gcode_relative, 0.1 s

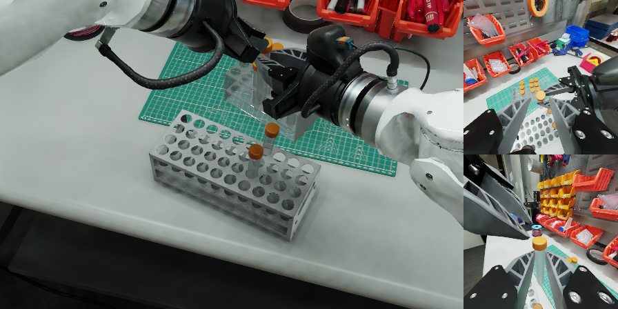R 555 72 237, 57 78 -26, 80 -60 -2, 15. L 539 91 289, 56 -46 -69, -64 -77 -1, 31. Camera 13 0 765, 58 13 -80, 21 -98 0

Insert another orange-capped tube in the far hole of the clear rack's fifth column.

T1 G91 G1 X0.0 Y0.0 Z0.0 A0.0 B0.0 C0.0 S0.1
T2 G91 G1 X2.7 Y-2.6 Z-2.2 A0.0 B0.0 C0.0 S32.0
